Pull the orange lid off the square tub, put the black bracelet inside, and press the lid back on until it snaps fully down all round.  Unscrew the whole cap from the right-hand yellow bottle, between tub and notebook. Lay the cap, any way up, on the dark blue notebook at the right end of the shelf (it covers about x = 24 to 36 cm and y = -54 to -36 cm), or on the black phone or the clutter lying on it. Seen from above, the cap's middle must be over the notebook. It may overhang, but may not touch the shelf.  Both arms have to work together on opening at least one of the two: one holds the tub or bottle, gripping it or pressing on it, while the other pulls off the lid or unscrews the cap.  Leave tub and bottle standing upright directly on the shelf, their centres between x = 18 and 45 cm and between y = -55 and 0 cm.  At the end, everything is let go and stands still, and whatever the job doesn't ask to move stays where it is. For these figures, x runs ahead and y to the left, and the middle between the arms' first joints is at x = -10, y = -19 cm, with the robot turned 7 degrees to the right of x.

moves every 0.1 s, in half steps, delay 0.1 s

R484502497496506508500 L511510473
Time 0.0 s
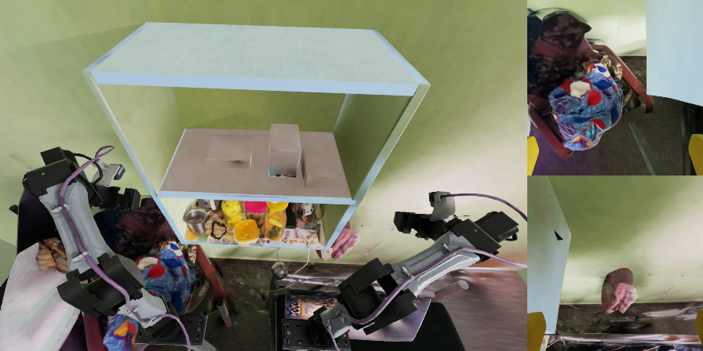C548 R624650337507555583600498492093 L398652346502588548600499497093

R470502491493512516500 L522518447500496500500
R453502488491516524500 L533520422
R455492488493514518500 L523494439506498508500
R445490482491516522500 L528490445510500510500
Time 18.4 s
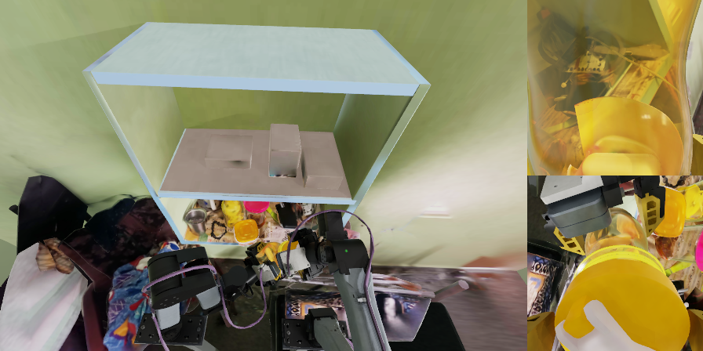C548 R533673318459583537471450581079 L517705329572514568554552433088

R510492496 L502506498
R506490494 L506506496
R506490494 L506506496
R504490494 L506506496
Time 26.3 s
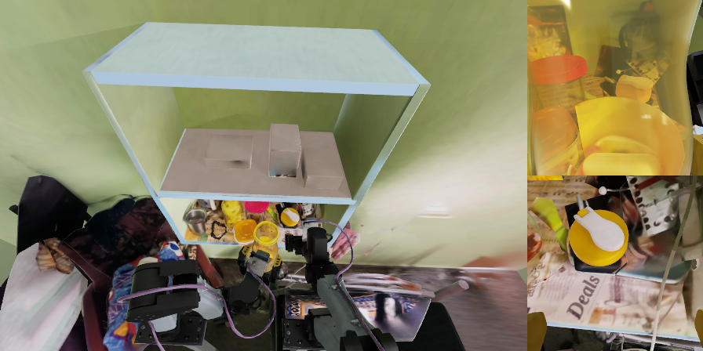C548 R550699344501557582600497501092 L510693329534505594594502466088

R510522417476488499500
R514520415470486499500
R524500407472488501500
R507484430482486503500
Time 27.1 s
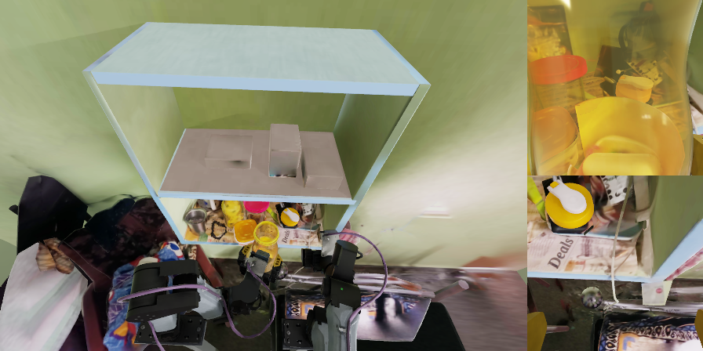C548 R563691325507566575600494496092 L510693329534505594594502466088

R472496455490476506500 L523500519
R457510472492474508500 L546498538
R463506482496480508500 L565502555
R471500487500484506500 L546520546496500508490
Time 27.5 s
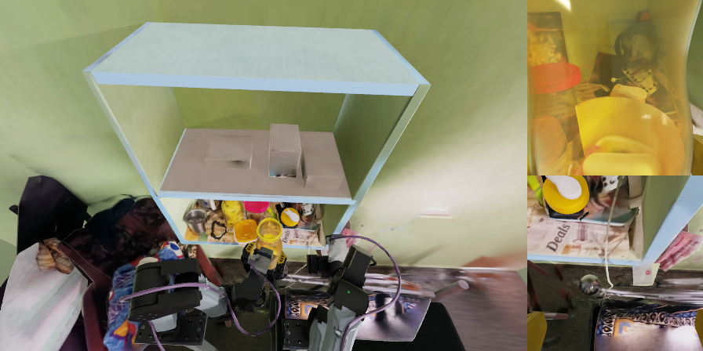C548 R563691321503570572600495501092 L517689332533502594594496467088

R473498489500486506500 L542534548497502514490
R478496491502488504500 L544540552495502516490
R482496493502490504500 L549546560495502518490
R488496497502494502500 L541550570493502518490
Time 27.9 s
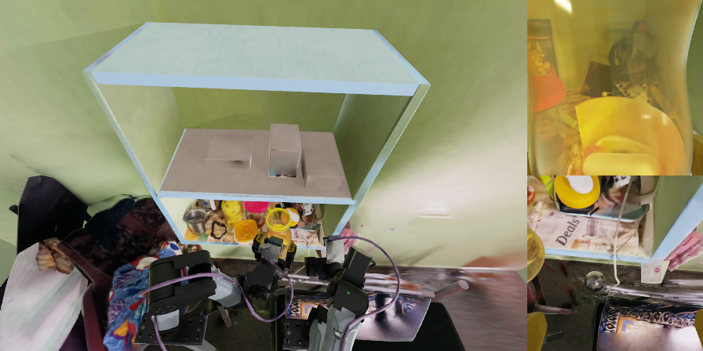C548 R560691320499570572600496506092 L525687341533500595594494467088

R494498498 L529556573493504518490
L519556561493504518490
L512560553493504518490
L512558544493506518490
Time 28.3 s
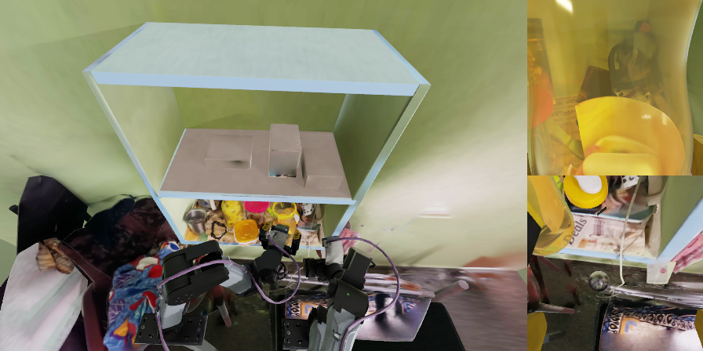C548 R559691319497570572600497507092 L528689350532501595595495468088

L512556544493504516490
L506554540493504516490
L505558528493502514490
L503562518493502514490
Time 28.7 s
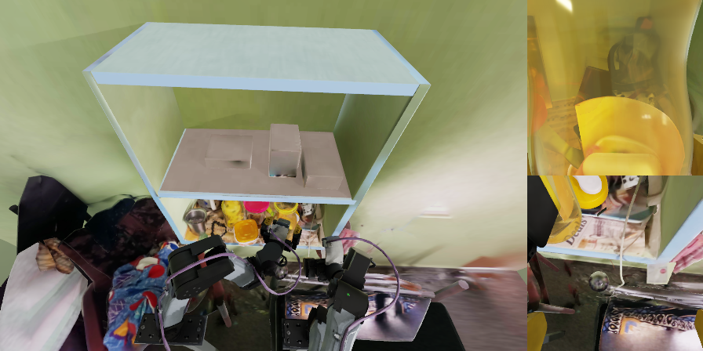C548 R559691319497569572600497507092 L529690355533501594594496467088

L503566514493502514490
L501562512495502512490
L499554512494500510490
L496548510496500506490
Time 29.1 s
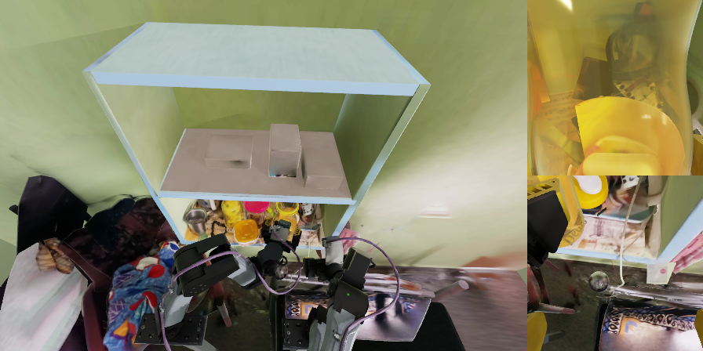C548 R559691319497569572600497507092 L530696356534505594594500466088

L496538510
L496534510
L496530510
L496528510
